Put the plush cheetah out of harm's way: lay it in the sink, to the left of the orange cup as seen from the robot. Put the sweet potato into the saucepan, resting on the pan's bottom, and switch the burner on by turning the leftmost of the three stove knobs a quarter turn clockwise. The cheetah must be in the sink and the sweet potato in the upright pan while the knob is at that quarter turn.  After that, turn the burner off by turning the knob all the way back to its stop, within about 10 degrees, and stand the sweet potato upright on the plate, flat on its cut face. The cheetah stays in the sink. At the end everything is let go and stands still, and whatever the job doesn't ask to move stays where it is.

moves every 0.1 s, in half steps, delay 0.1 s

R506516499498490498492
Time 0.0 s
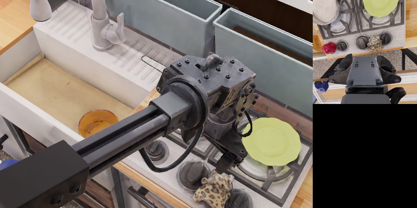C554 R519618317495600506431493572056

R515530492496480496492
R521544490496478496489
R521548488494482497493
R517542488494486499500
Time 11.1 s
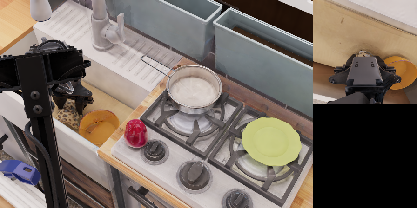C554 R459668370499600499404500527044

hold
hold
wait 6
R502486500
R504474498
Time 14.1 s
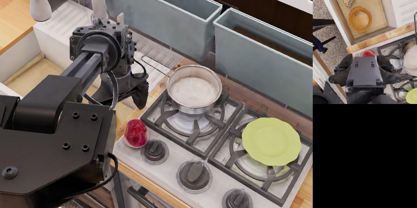C554 R488631342499600499416499446055

R515506490
R515506490
R513508489502498500500
R513508489
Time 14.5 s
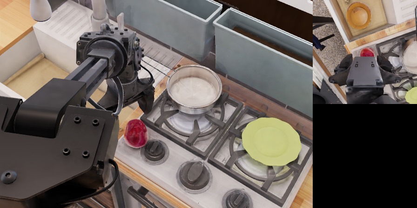C554 R491633340499600499417499445055

R515506488
R511502493
R506500495
R504500496
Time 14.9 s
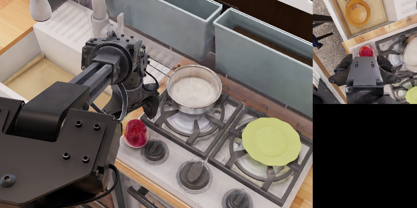C554 R492634339500600499417499445055

R504500498
hold
hold
hold
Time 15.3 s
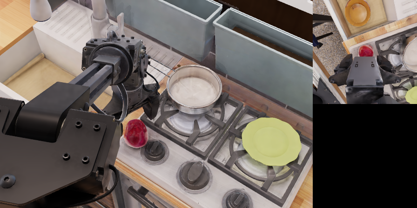C554 R493634339500600499417499445055

hold
hold
hold
R502508498
R502516498
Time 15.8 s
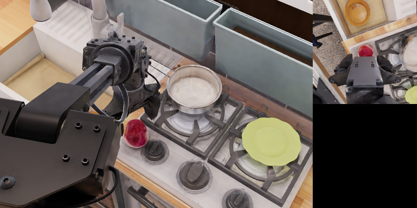C554 R493634339500600500417500444055

R502526496
R502530498
R502524498
R502522496
